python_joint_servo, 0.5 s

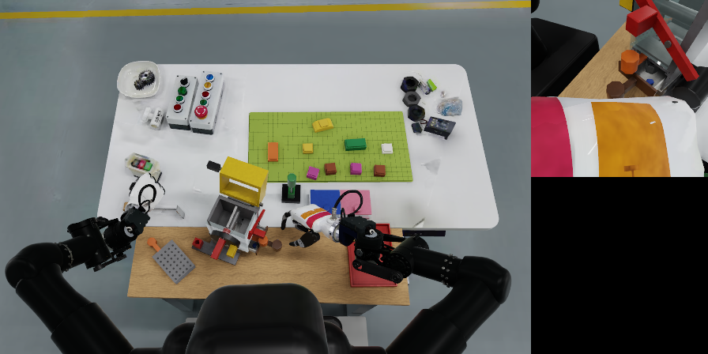R joints 62 -42 -3 104 -68 -5 -12, 340 -64 110, -37 75 -55, 89 45 1, 40, tips -71 108 182, -80 175 201, -69 120 145, -87 120 134, -108 124 127. L joints -81 44 40 -86 112 1 26, 447 352 45, -4 33 -94, 94 -31 -15, 34, tips -1 139 171, 4 196 183, 17 144 132, 32 153 122, 53 161 116. Camera 19 -29 1207, 41 2 -91, 2 -100 -2
right.servo_j([1.084, -0.725, -0.048, 1.809, -1.182, -0.087, -0.206])
right.gripper.move(0.040)
right.move_thumb(-0.071, 0.108, 0.182)
right.move_index(-0.080, 0.175, 0.201)
right.move_middle(-0.069, 0.120, 0.145)
right.move_ring(-0.087, 0.120, 0.134)
right.move_little(-0.108, 0.124, 0.127)
left.servo_j([-1.418, 0.772, 0.699, -1.509, 1.959, 0.016, 0.447])
left.gripper.move(0.034)
left.move_thumb(-0.001, 0.139, 0.171)
left.move_index(0.004, 0.196, 0.183)
left.move_middle(0.017, 0.144, 0.132)
left.move_ring(0.032, 0.153, 0.122)
left.move_little(0.053, 0.161, 0.116)

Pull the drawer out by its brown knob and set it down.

right.servo_j([0.995, -0.654, -0.038, 1.832, -1.219, -0.179, -0.298])
right.gripper.move(0.046)
right.move_thumb(-0.071, 0.108, 0.181)
left.gripper.move(0.038)
